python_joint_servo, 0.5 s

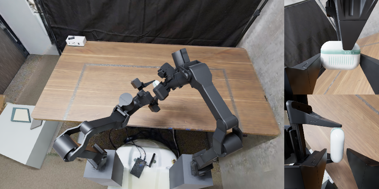R joints 26 89 99 -69 -18 -21, 306 -43 278, 31 49 -82, 79 -60 -7, 32. L joints -38 78 32 53 8 35, 317 -21 259, 70 -70 11, -53 -62 -58, 56. Camera -155 21 898, 55 3 -83, 6 -100 0
right.servo_j([0.455, 1.561, 1.735, -1.210, -0.311, -0.358])
right.gripper.move(0.032)
left.servo_j([-0.658, 1.368, 0.555, 0.924, 0.132, 0.616])
left.gripper.move(0.056)

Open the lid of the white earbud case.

right.servo_j([0.436, 1.574, 1.747, -1.212, -0.320, -0.373])
right.gripper.move(0.028)
left.servo_j([-0.658, 1.367, 0.556, 0.925, 0.139, 0.610])
left.gripper.move(0.045)
